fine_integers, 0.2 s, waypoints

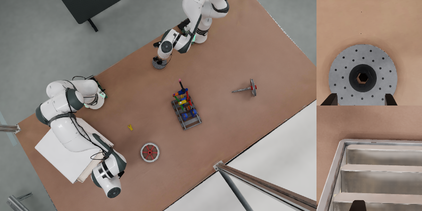R 451 -637 218, -54 -11 -83, 30 -95 -7, 0. L 34 97 136, -25 7 -97, 23 97 1, 54. Camera 547 -258 1466, -16 9 -98, 56 83 -1
45078,-63722,21819,29519,4917,-8989,1,3401,9671,13562,-3308,-28659,-533,5356

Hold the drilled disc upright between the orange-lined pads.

42015,-65757,23389,28928,4734,-9227,5,3327,9345,13329,-3404,-28590,-392,5401
